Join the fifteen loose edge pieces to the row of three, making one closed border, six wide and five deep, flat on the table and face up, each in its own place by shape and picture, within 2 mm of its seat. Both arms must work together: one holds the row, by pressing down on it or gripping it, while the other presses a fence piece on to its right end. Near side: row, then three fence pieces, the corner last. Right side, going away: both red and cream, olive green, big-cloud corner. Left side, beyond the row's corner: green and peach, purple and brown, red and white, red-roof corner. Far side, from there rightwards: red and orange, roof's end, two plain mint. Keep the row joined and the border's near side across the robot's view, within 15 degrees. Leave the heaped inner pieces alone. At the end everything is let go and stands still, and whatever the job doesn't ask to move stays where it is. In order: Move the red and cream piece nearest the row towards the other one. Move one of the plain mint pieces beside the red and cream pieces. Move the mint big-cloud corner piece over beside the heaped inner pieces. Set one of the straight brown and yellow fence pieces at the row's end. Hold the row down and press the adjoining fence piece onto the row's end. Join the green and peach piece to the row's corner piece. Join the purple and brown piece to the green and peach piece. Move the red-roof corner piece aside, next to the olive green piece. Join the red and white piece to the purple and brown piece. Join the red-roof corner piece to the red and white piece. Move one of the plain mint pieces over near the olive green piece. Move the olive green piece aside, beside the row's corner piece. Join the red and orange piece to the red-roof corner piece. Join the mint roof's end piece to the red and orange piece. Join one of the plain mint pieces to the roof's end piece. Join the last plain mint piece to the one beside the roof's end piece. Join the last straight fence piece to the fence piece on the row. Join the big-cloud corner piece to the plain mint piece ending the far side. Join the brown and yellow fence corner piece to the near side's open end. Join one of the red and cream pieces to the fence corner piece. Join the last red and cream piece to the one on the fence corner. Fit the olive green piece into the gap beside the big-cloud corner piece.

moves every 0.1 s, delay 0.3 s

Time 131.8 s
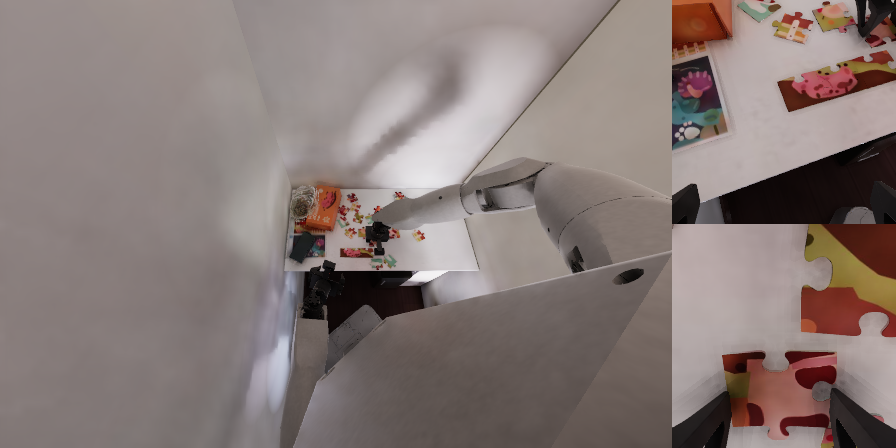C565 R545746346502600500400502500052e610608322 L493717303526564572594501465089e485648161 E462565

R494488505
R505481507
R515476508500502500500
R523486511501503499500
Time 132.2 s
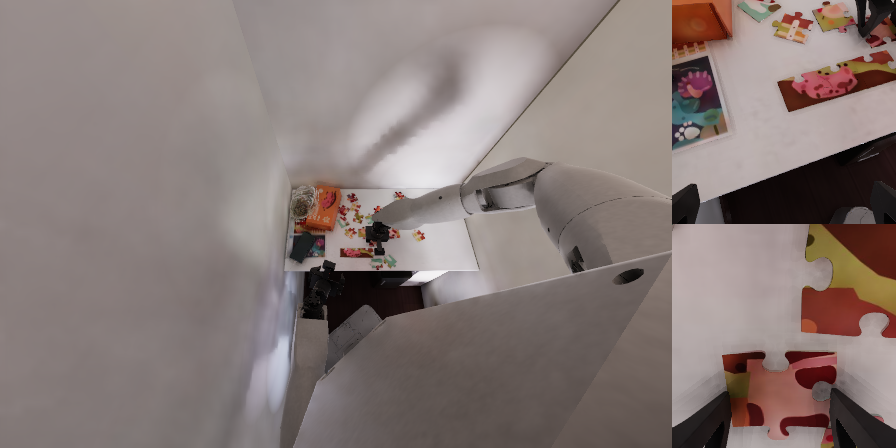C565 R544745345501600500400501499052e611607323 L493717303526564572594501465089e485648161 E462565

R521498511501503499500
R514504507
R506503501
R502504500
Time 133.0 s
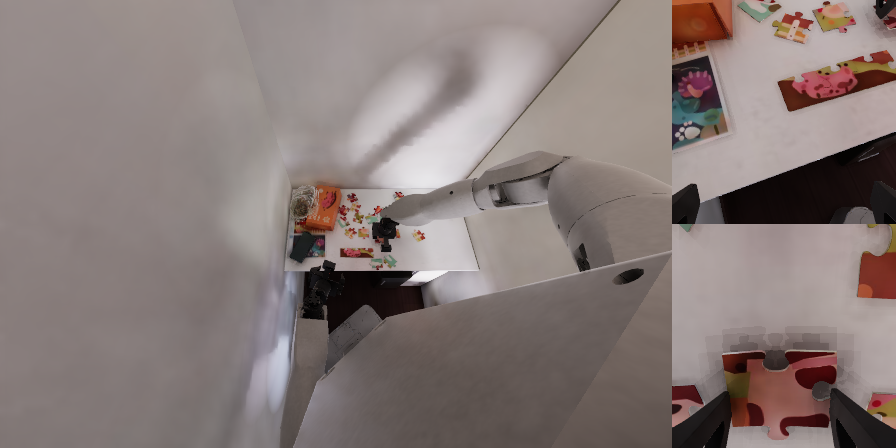C565 R552743349501600501400501503052e615604323 L493717303526564572594501465089e485648161 E462565

R500503500
hold
R500498502
R500498502
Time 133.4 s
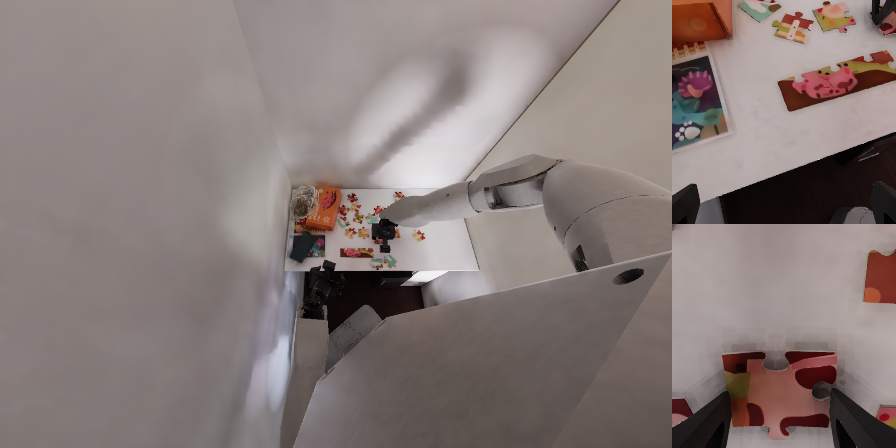C565 R552746348501600501400501504052e613606322 L493717303526564572594501465089e485648161 E462565

R499498502
R500498501
R500498501
hold
R500498500500501500514
R500498500500501500510
R501493501500500500505
R502487502
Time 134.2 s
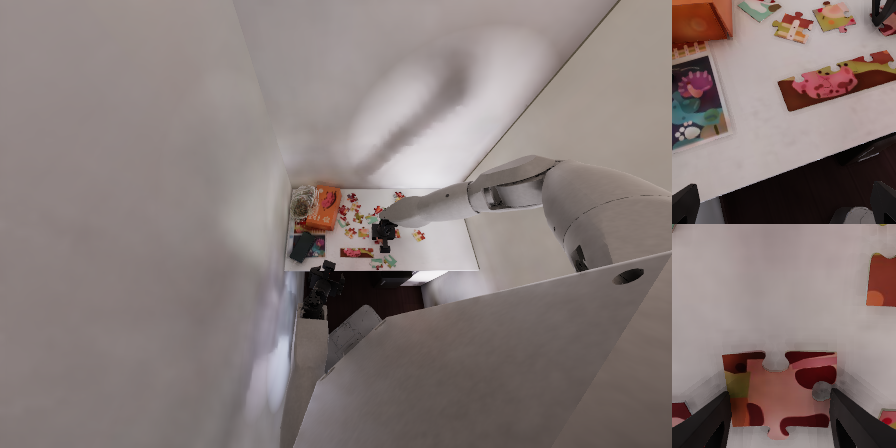C565 R552745348501600500400501504056e614606322 L493717303526564572594501465089e485648161 E462565

R504478494500508500500
R508472488500516500500
R510478477500517500500
R516488467500516499500
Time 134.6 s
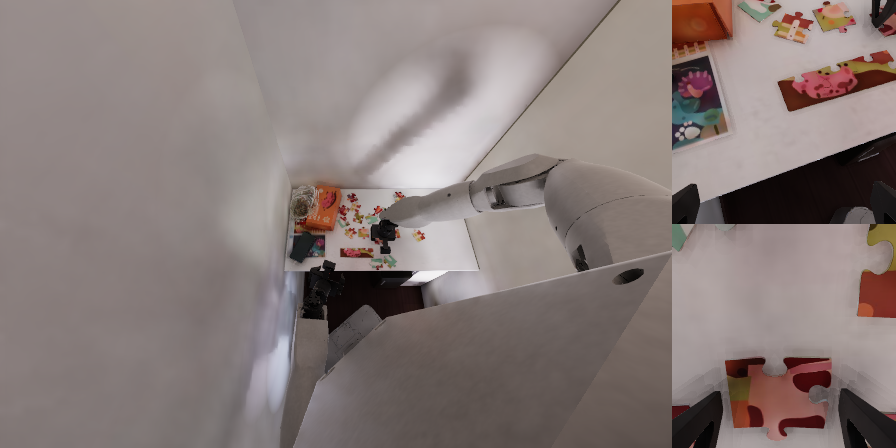C565 R552742346502600499400502508061e616604322 L493717303526564572594501465089e485648161 E462565

R516496470499510499500
R513499468498510499500
R511499470500514500500
R506498478500510500500
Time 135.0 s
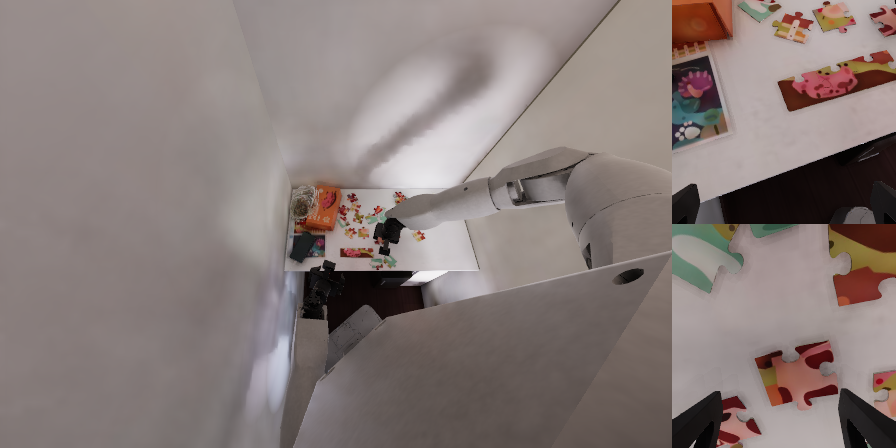C565 R556735338501600500404501530061e624599321 L493717303526564572594501465089e485648161 E462565

R508502481499510500500
R509505481500513500500
R507505483500511500500
R507508486499510499500
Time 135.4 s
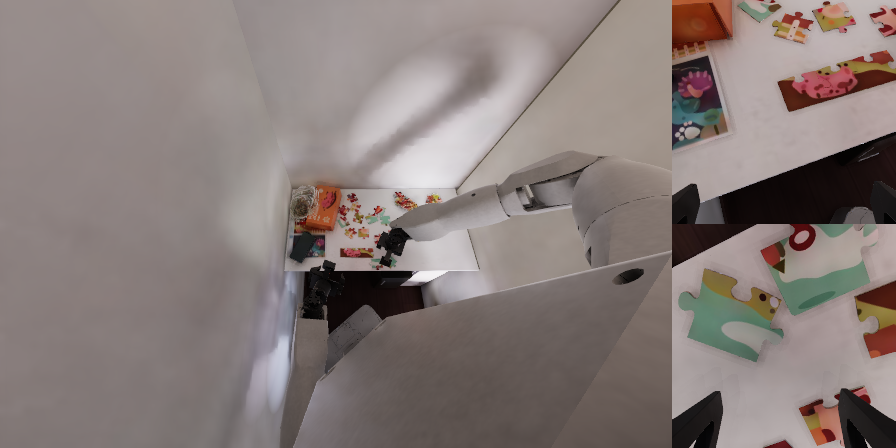C565 R558736328501600499411502545061e628599318 L493717303526564572594501465089e485648161 E462565

R505509494500510500500
R504509498500509500500
R503507496500508500500
R503506497500508500500
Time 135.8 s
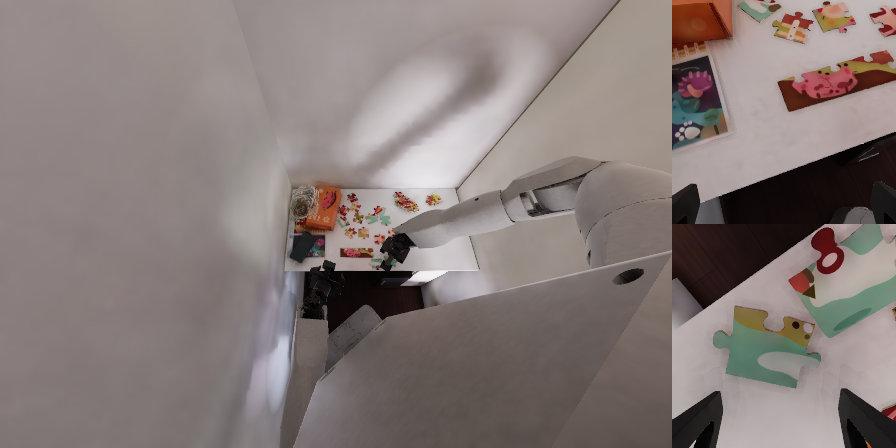C565 R561739324501600499419502558061e629601315 L493717303526564572594501465089e485648161 E462565

R505506496500509499500
R505507497500509499500
R504506497500509500500
R502504498500505500500
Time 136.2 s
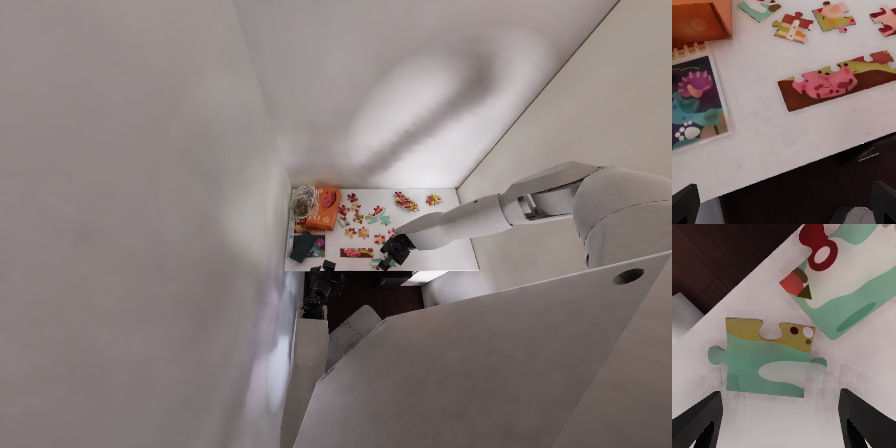C565 R562741323501600499427502568061e629603313 L493717303526564572594501465089e485648161 E462565

R502501498
hold
hold
hold
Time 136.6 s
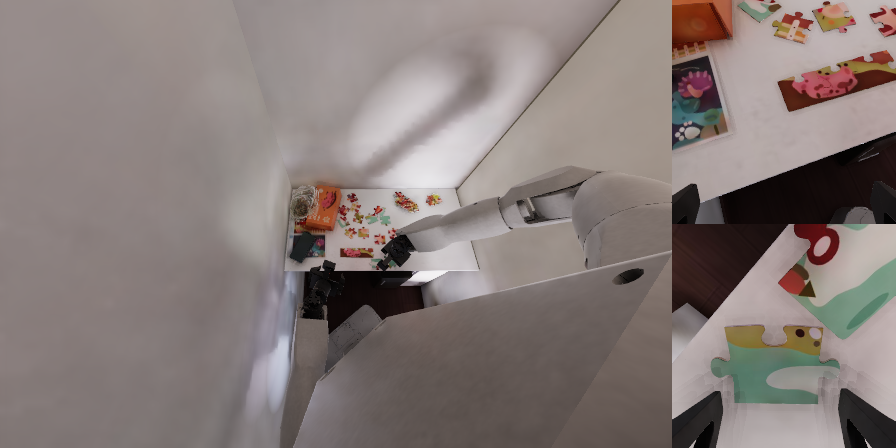C565 R563743322501600499432502573061e629604312 L493717303526564572594501465089e485648161 E462565

R501502500
R503505499
R503506498
R503507497
R502504498
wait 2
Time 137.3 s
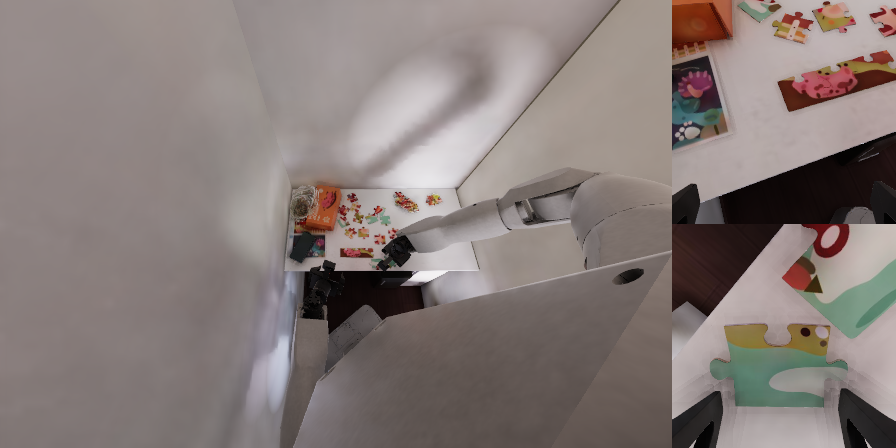C565 R564745323502600499432501574061e629605312 L493717303526564572594501465089e485648161 E462565

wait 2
R499500499500500500495
R500500499500500500495
R499500500500500500492
R499499501500500501492
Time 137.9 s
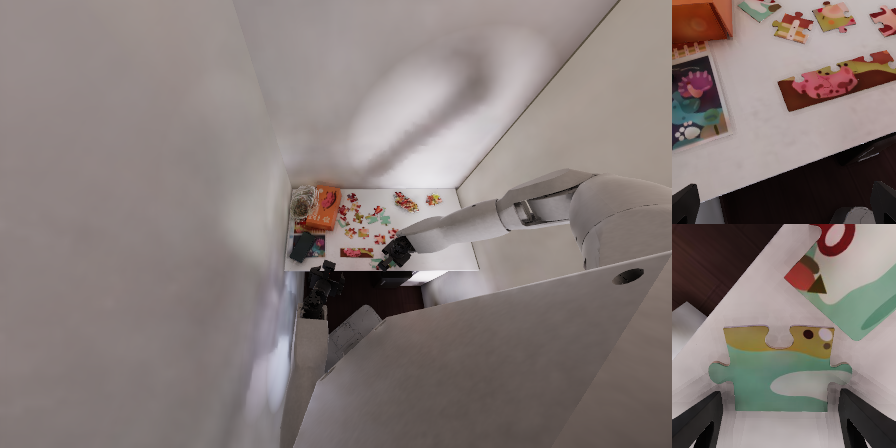C565 R564746322502600499432502574059e629605311 L493717303526564572594501465089e485648161 E462565

R499499501500500501492
R500498501500500500492
R499497501500500500492
R498498501501500500492
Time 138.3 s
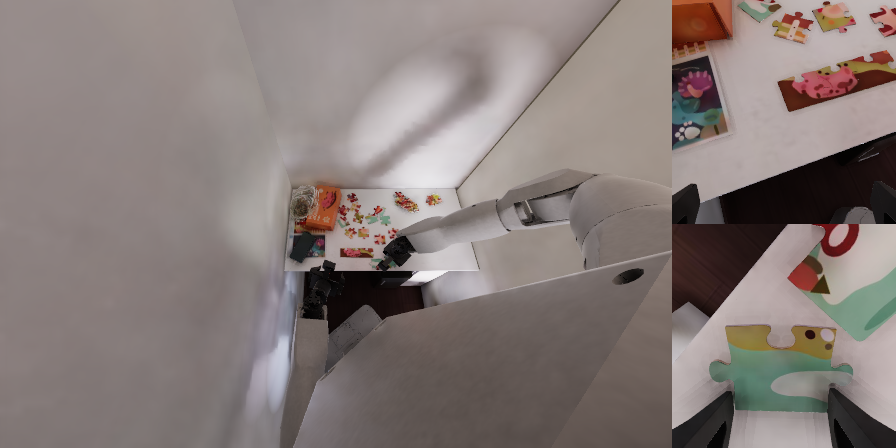C565 R564746322502600499432502574048e629605311 L493717303526564572594501465089e485648161 E462565

R499498502501500500495
R499498501500500501495
R499498501500500501506
R499498501
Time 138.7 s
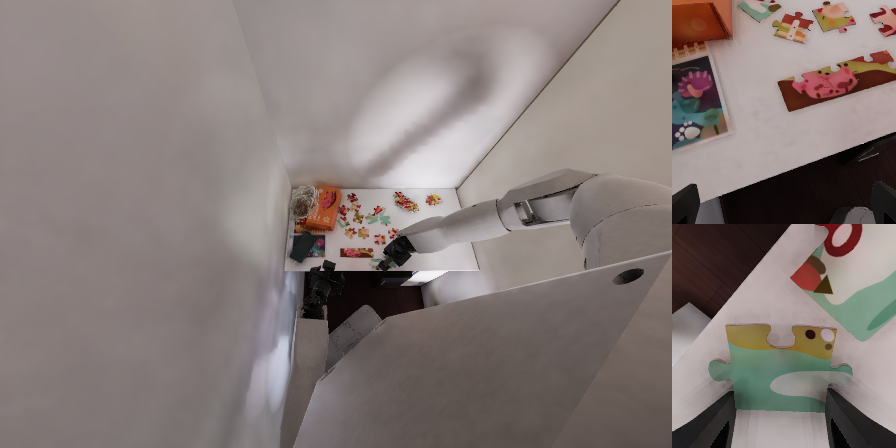C565 R564746322502600499432502574047e629605311 L493717303526564572594501465089e485648161 E462565

R500498502
R500498501
hold
hold
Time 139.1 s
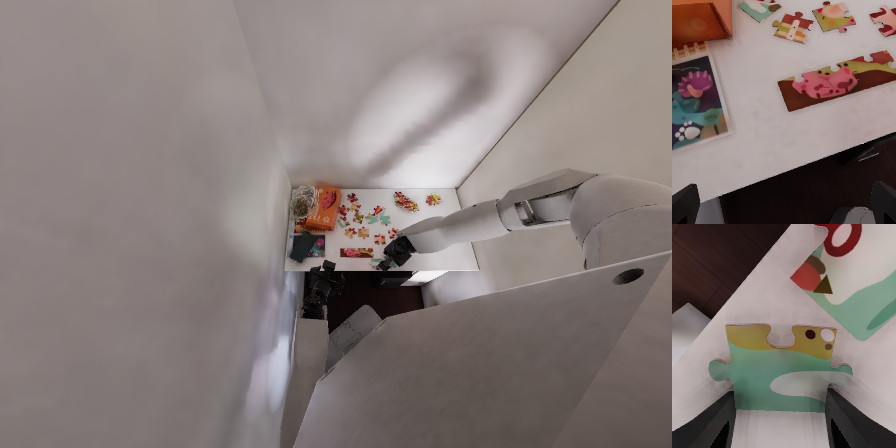C565 R564746322501600499432502574047e629605311 L493717303526564572594501465089e485648161 E462565

hold
hold
R500493500
R500487500
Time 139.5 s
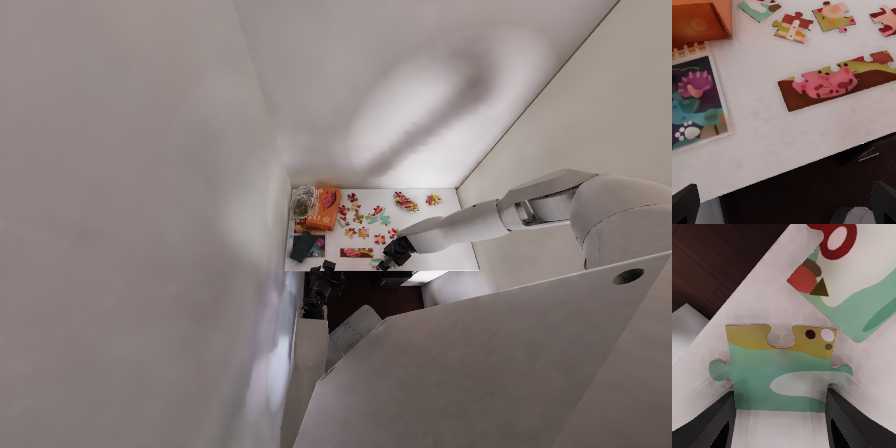C565 R564745322501600499432501574047e629605312 L493717303526564572594501465089e485648161 E462565

R505475513500496499500
R511467528501492499500
R511475542502491500500
R511488545502493500500
R511497537501495499500
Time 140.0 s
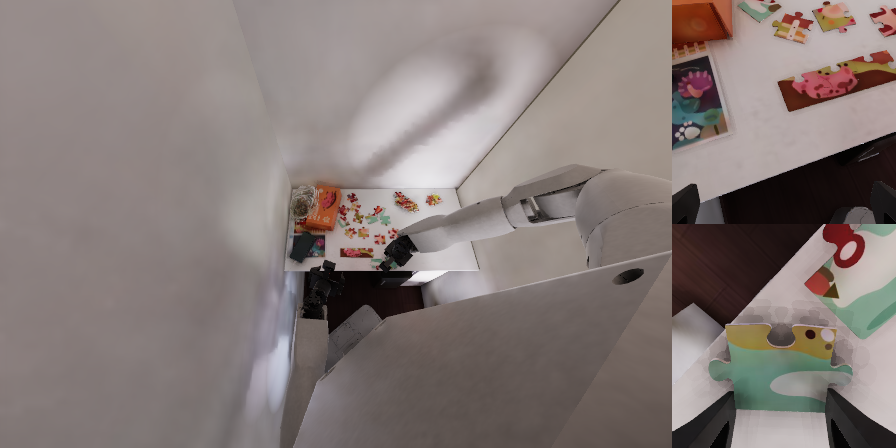C565 R565738323502600497428504569047e631601313 L493717303526564572594501465089e485648161 E462565

R503498520500497500500
R503506510500496500500
R503513508500494500500
R504515508500495499500
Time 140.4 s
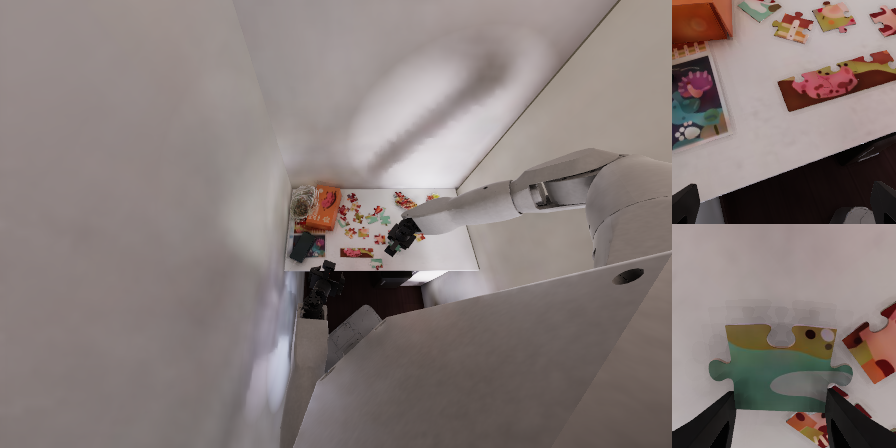C565 R568735339501600500423501564047e632596317 L493717303526564572594501465089e485648161 E462565

R501512505500496500500
R498505504
R499505503500498500500
R501506501500497500500
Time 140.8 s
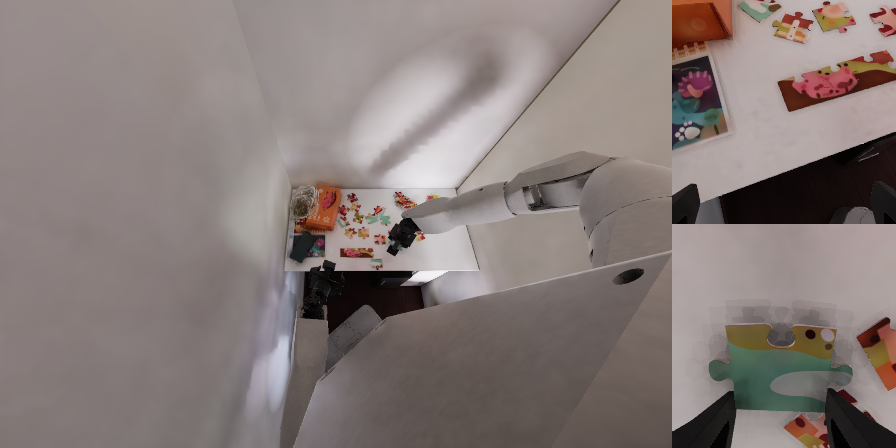C565 R570740340502600499418502558047e630599317 L493717303526564572594501465089e485648161 E462565

R501508501500496499500
R499507500500496500500
R498507501500497500500
R499506500500497500500
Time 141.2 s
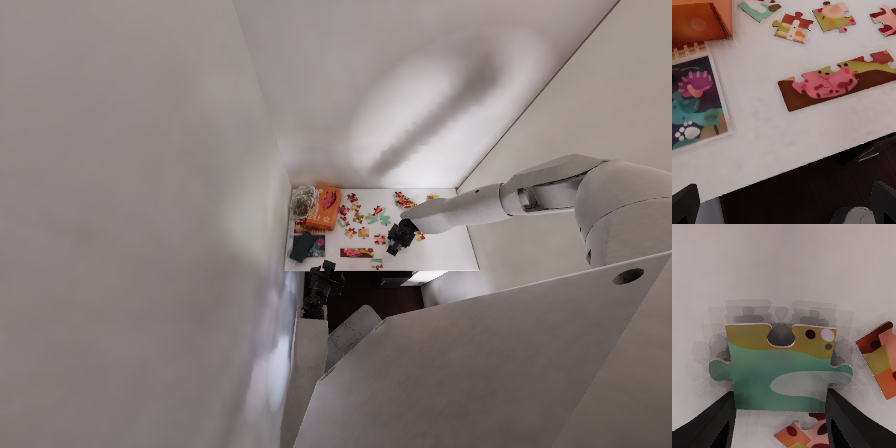C565 R570742341502600499416502554047e628600317 L493717303526564572594501465089e485648161 E462565

R500503501
hold
hold
hold
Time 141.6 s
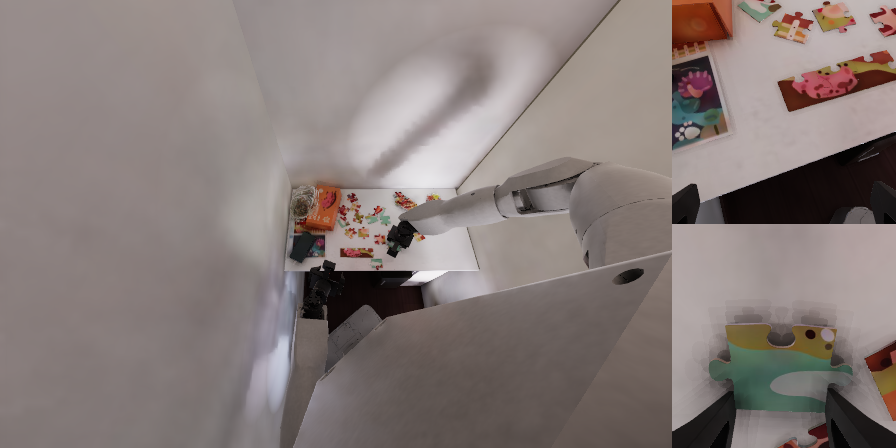C565 R570745341502600499414502551047e627602316 L493717303526564572594501465089e485648161 E462565

hold
hold
hold
hold
hold
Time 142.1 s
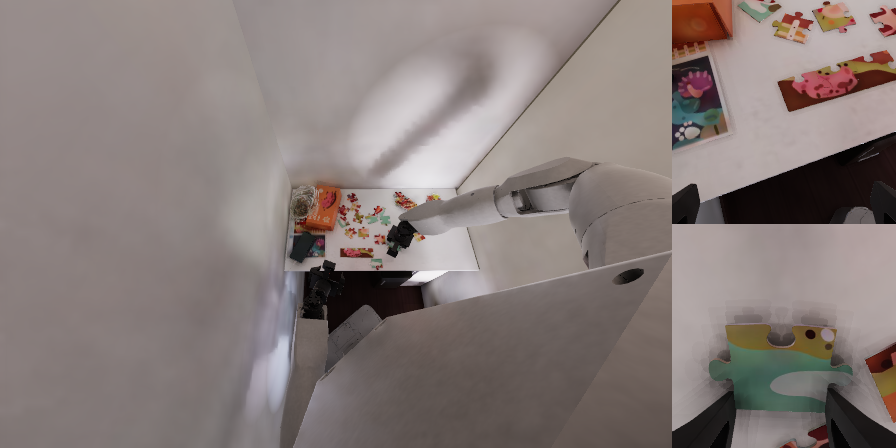C565 R570745341502600499414502551047e627602316 L493717303526564572594501465089e485648161 E462565

R500499499500500500527
R500499500500500500527
R500493500500500500516
R500487500
R486477491500494500500
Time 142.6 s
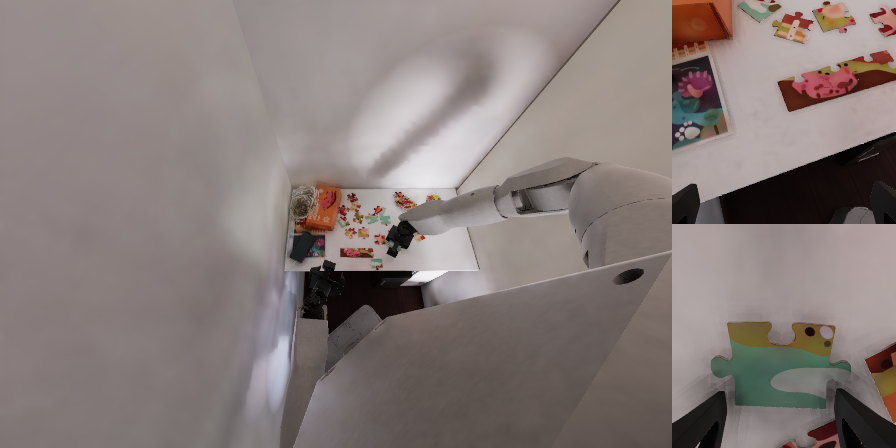C565 R570745341502600499414502551071e627602317 L493717303526564572594501465089e485648161 E462565

R478469485501488500500
R467477480501487501500
R467488480500489501500
R467495478499490500500
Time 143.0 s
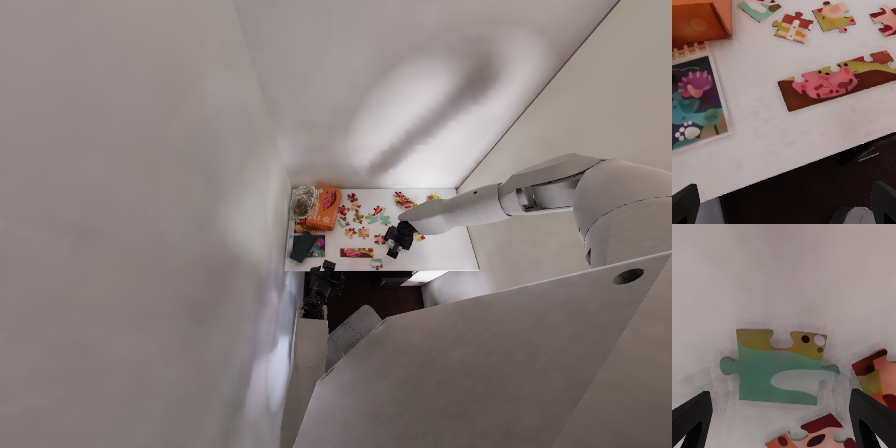C565 R566738337502600499410503543073e627600318 L493717303526564572594501465089e485648161 E462565

R478497484500494500500
R477498485500493501500
R474499484500491501500
R474499482500491500500
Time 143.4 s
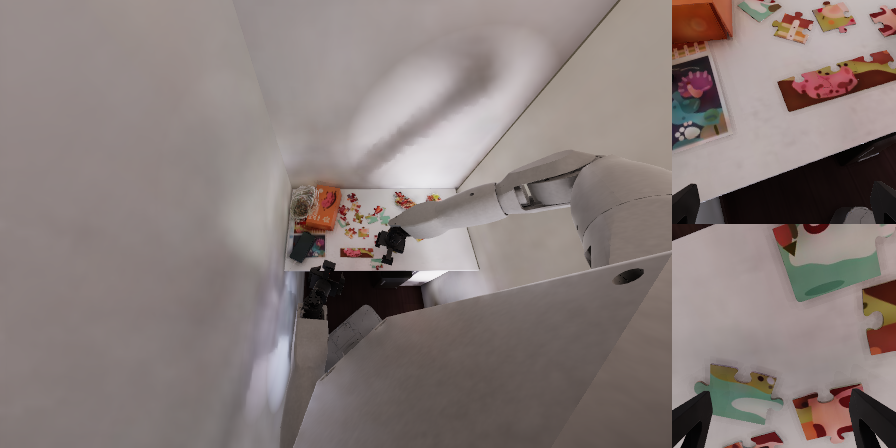C565 R554735330502600499405502530073e625600319 L493717303526564572594501465089e485648161 E462565

R479499486500494501500
R486505488499493501500
R493510490500492500500
R496511492500493499500
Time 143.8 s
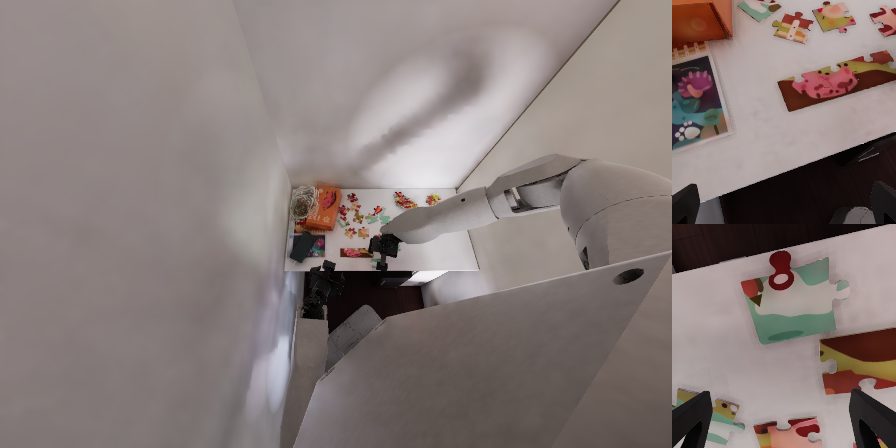C565 R546735324502600500402502519073e621603319 L493717303526564572594501465089e485648161 E462565

R495508492500494500500
R495506494500494501500
R498505495500494501500
R503505496500495500500
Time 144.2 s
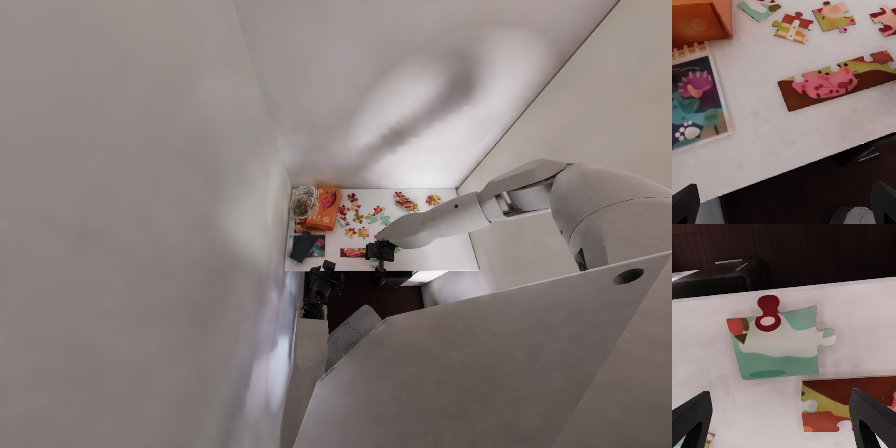C565 R545739321503600500400503509073e618606319 L493717303526564572594501465089e485648161 E462565

R503505496500495499500
R502505497500495500500
R500504496500496500500
R500501498
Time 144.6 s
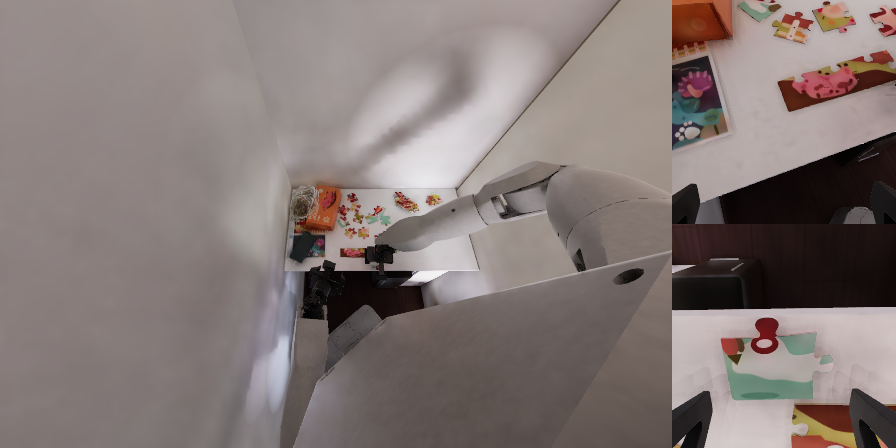C565 R545742319502600501400502501073e617607319 L493717303526564572594501465089e485648161 E462565

Re502502496
Re503502496
hold
R503500497
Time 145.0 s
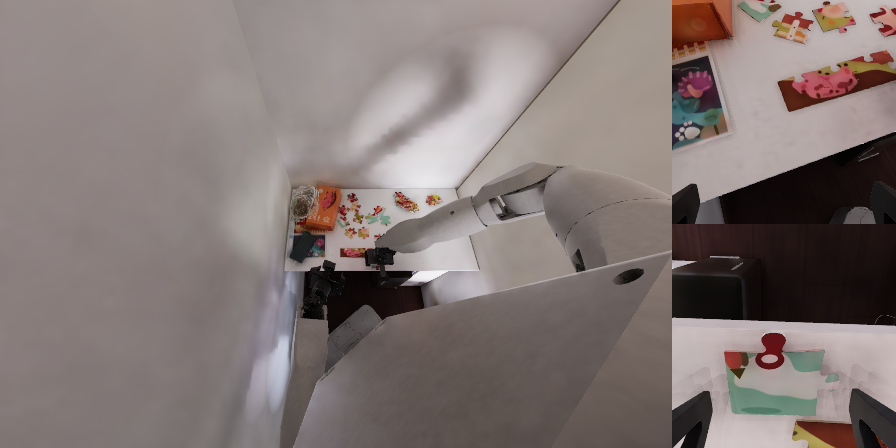C565 R544743319502600501400502497073e616608318 L493717303526564572594501465089e485648161 E462565

R503500497
hold
hold
hold
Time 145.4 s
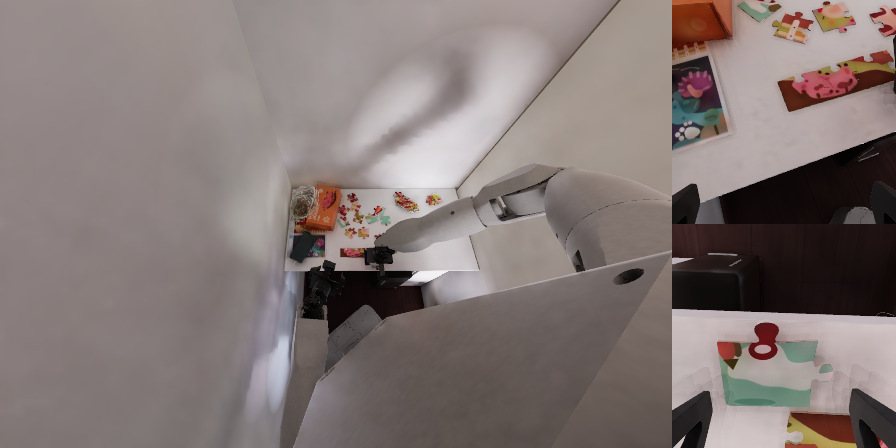C565 R544743319502600501400502497073e617609318 L493717303526564572594501465089e485648161 E462565

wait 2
R500502499
R500505497
R501506497
R500506496
R500505498
R500502499
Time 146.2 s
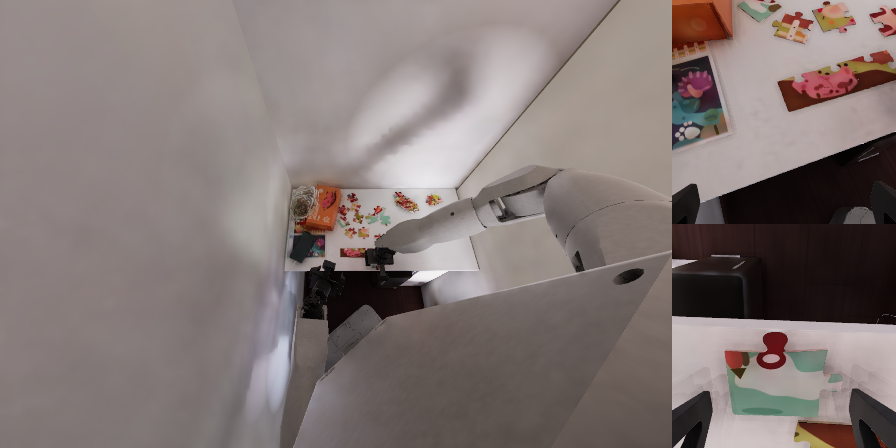C565 R545744318502600501400502497073e617609317 L493717303526564572594501465089e485648161 E462565

hold
hold
hold
R499500500500500500495
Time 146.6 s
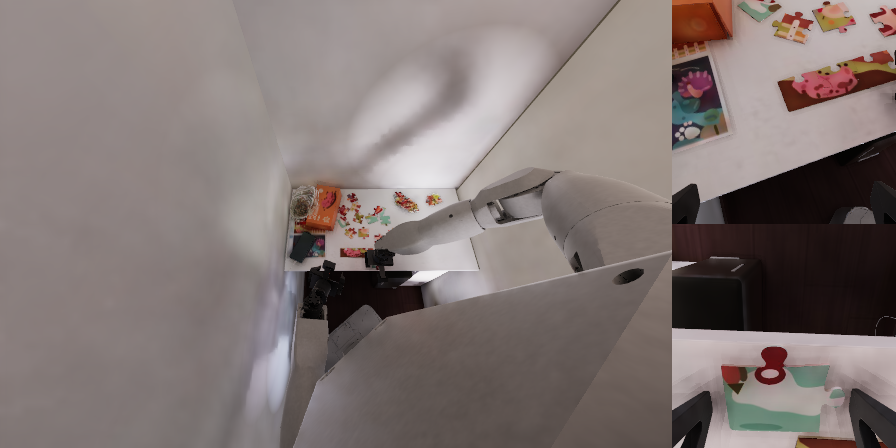C565 R545745318502600501400502497073e616610317 L493717303526564572594501465089e485648161 E462565

R499500500500500500495
R499500500500500500492
R500499500500500500492
R500499500500500500492
R500499500500500500492
R500499500500500500492
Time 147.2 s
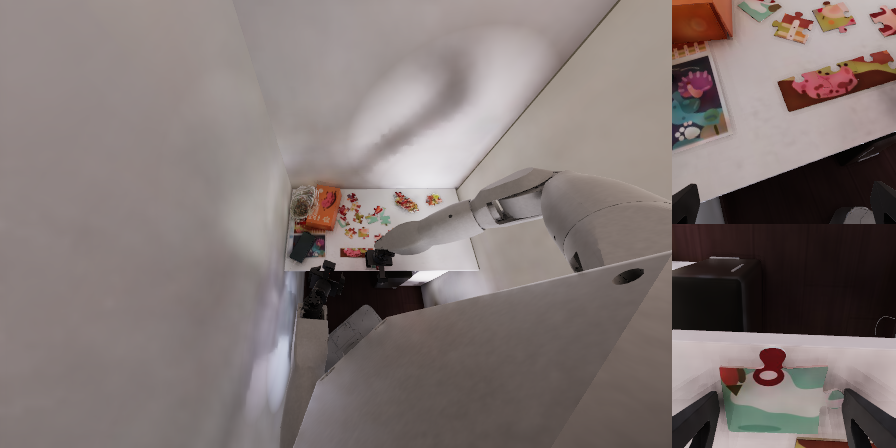C565 R545746317502600501400502497061e616610317 L493717303526564572594501465089e485648161 E462565

R500499500500500500495
R499493503500500500495
R499487505500500500506
R509479515500502501500
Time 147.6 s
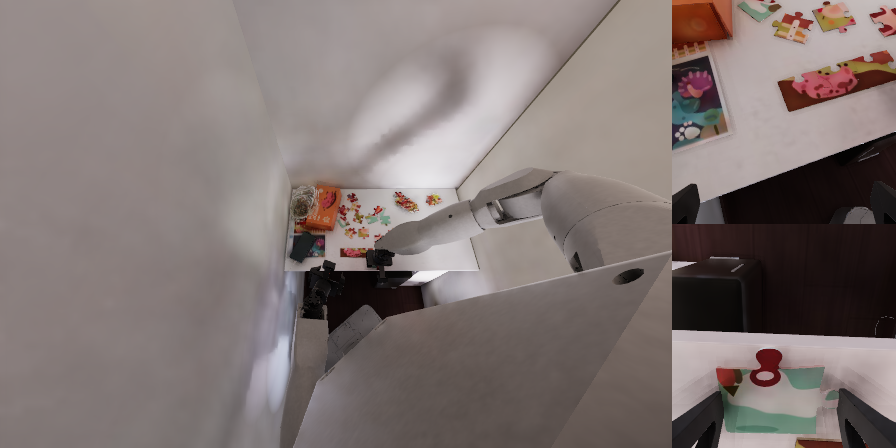C565 R545746317502600501400502497060e616610317 L493717303526564572594501465089e485648161 E462565

R522474529500504500500
R530479537501505499500
R529486538502505499500
R525491530501504500500
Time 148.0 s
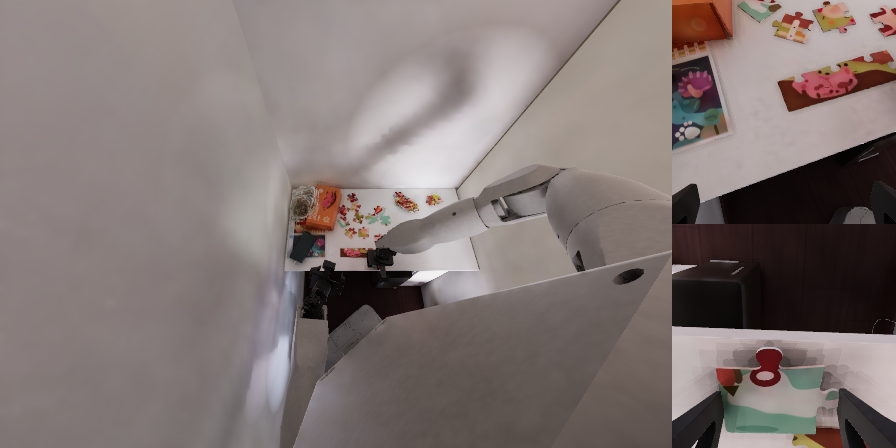C565 R548740319501600499400501498060e619606318 L493717303526564572594501465089e485648161 E462565

R523494527500504500500
R525495529500504500500
R526495531500504500500
R527495532501504500500
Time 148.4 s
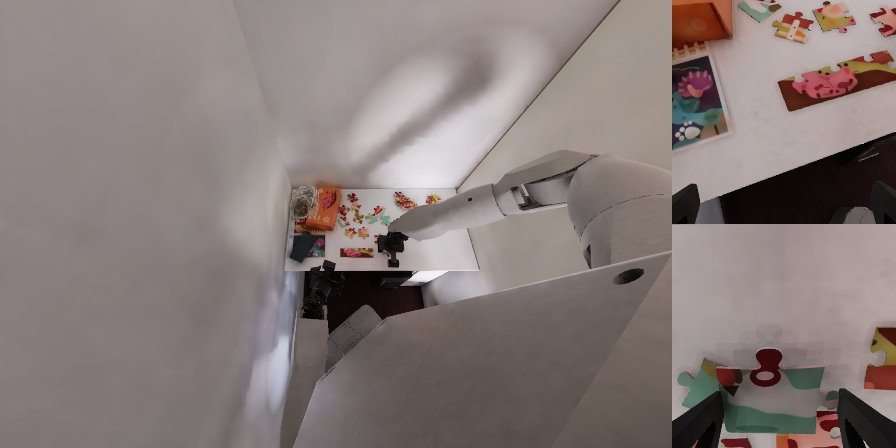C565 R559736332502600500400502504060e626599320 L493717303526564572594501465089e485648161 E462565

R527496533501504499500
R525497530500504499500
R523497530500504500500
R524497531501504501500
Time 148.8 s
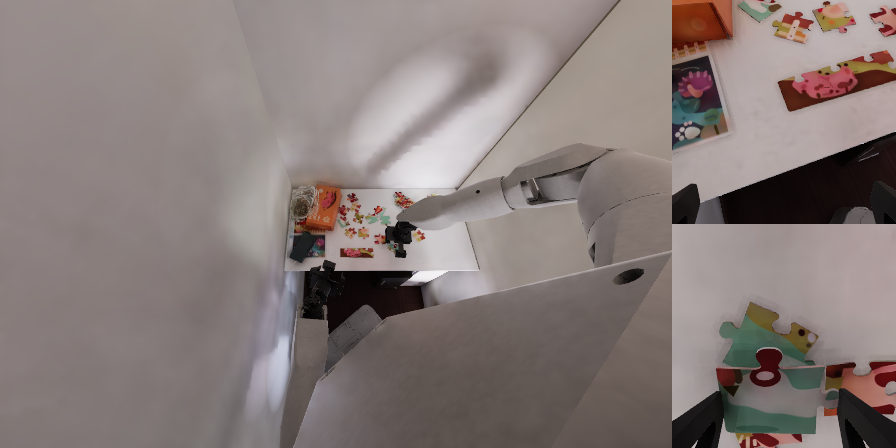C565 R569736343502600499400502509060e629595320 L493717303526564572594501465089e485648161 E462565

R525497531501505500500
R527497531501505499500
R525497531500504500500
R523497530500504500500
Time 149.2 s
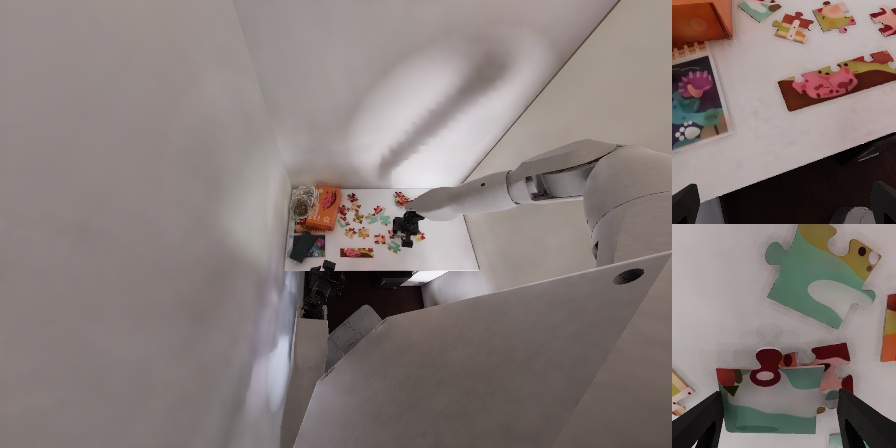C565 R578736353502600499401502515060e630593320 L493717303526564572594501465089e485648161 E462565

R523499531501504500500
R522501529501504500500
R519501525500504500500
R508500513
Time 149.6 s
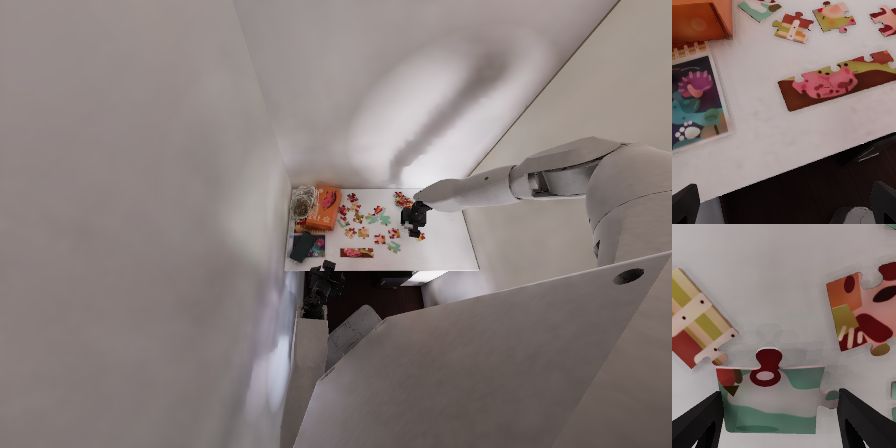C565 R588736365502600499402502520060e630592321 L493717303526564572594501465089e485648161 E462565

R500506507500502501500
R499511506500503501500
R501513506500503500500
R501510504
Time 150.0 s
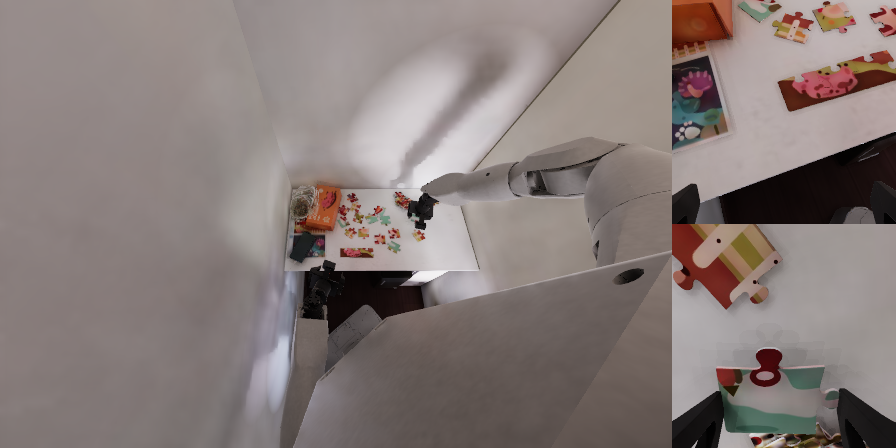C565 R595737372502600499403503524060e629594321 L493717303526564572594501465089e485648161 E462565

R500508502500502500500
R499507500500503500500
R499507500
R498507500500502500500
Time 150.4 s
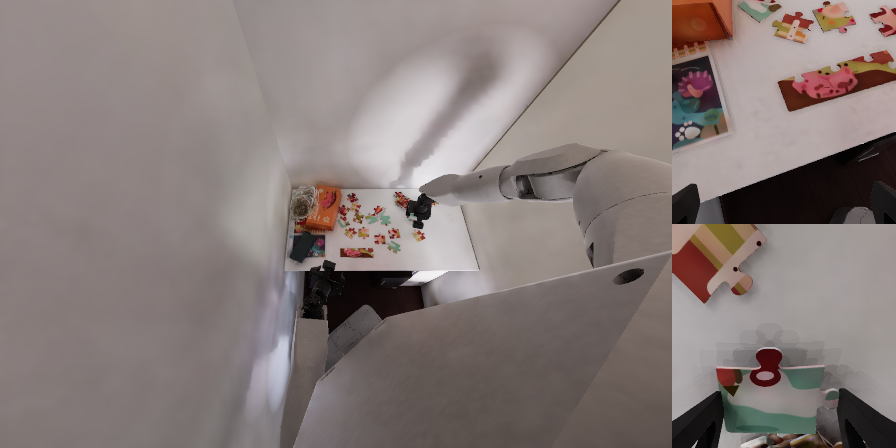C565 R596741374502600500404502527060e625598321 L493717303526564572594501465089e485648161 E462565

R499507500500503500500
R498505499
R499502499e496499503
hold
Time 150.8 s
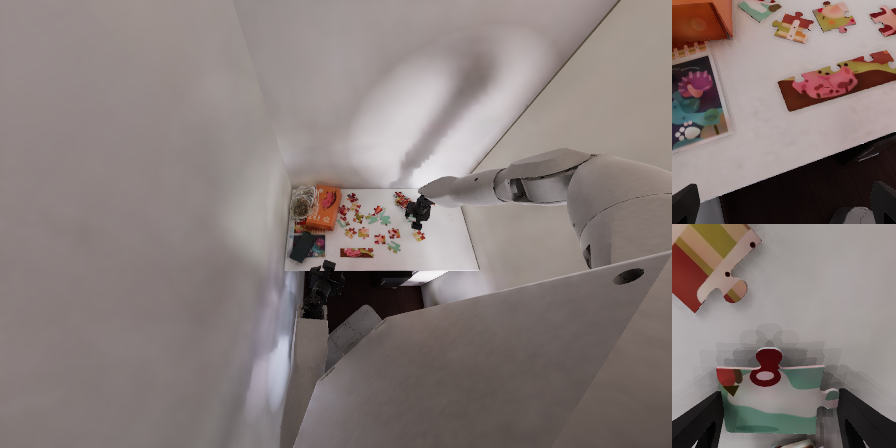C565 R595744374502600499405503530060e624600320 L493717303526564572594501465089e485648161 E462565

R499498503
R497498503
R499499502
hold
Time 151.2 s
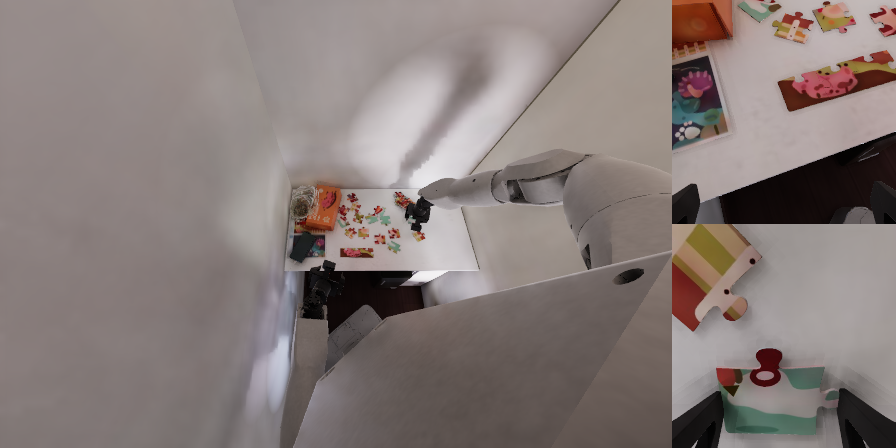C565 R596745373502600499405502531060e623600321 L493717303526564572594501465089e485648161 E462565

hold
hold
hold
R500499499500500500514
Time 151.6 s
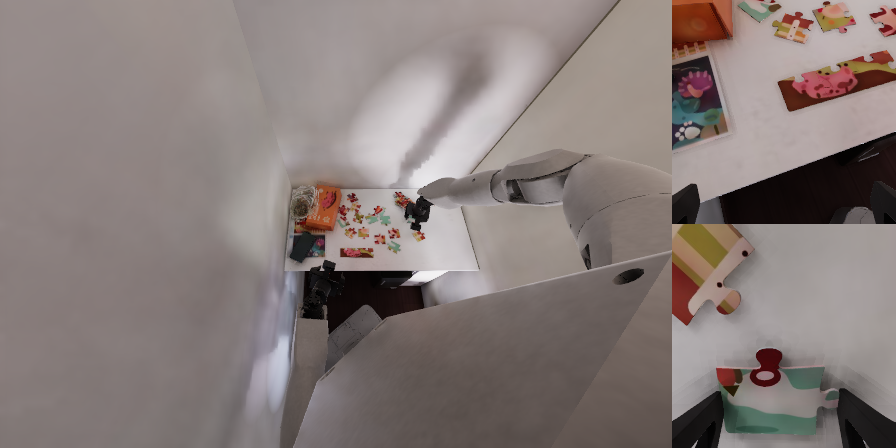C565 R595745373502600499405502531060e622601321 L493717303526564572594501465089e485648161 E462565

R500498500500500500509
R502492502
R504487503
R491482500500506500500
R479479497500512500500
